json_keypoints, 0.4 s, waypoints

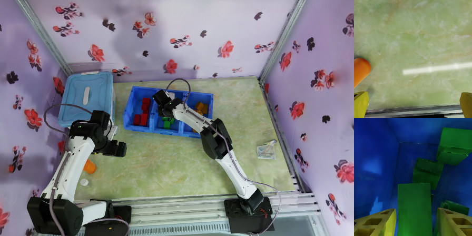R 501 32 54, 53 9 -84, -4 -99 -14, 38. L 234 275 165, 13 0 -99, -14 -99 -2, 87. Camera -105 -3 953, 53 -2 -85, -6 -100 -2
{"right": {"points": [437.7, 21.2, 155.1, 502.8, 61.3, 58.1, 500.2, 3.7, 50.0]}, "left": {"points": [218.1, 274.8, 283.7, 226.5, 222.1, 163.6, 241.8, 328.4, 166.0]}}

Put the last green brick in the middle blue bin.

{"right": {"points": [363.3, -29.4, 272.3, 413.9, 8.2, 166.4, 414.6, -48.8, 161.9]}, "left": {"points": [218.1, 274.8, 283.8, 226.5, 222.0, 163.7, 241.9, 328.5, 166.1]}}
